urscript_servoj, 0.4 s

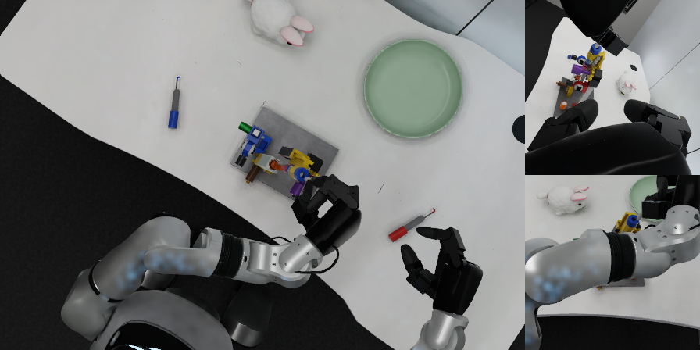R joints -35 -89 25 11 55 -2 11, 342 -242 314, 30 87 -40, 87 -8 49, 28, tips -10 56 134, -11 92 132, -47 33 64. L joints -130 8 -105 17 20 27 -46, 344 -65 320, 56 68 -47, 67 -71 -22, 15, tips 4 70 123, 6 93 129, 44 39 55. Camera 242 -26 1392, 6 4 -100, 50 -87 0
servoj([-0.6040, -1.5495, 0.4342, 0.1965, 0.9548, -0.0353, 0.1840]) # right
rq_move(181) # right
set_thumb([-0.010, 0.056, 0.134]) # right
set_index([-0.011, 0.092, 0.132]) # right
set_middle([-0.047, 0.033, 0.064]) # right
servoj([-2.2632, 0.1424, -1.8364, 0.2955, 0.3490, 0.4744, -0.8093]) # left
rq_move(215) # left
set_thumb([0.004, 0.070, 0.123]) # left
set_index([0.006, 0.093, 0.129]) # left
set_middle([0.044, 0.039, 0.055]) # left

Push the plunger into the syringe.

rq_move(163) # right
set_thumb([-0.010, 0.057, 0.134]) # right
servoj([-2.2735, 0.1245, -1.8811, 0.2717, 0.3890, 0.5470, -0.8456]) # left
rq_move(255) # left
set_thumb([0.004, 0.069, 0.123]) # left
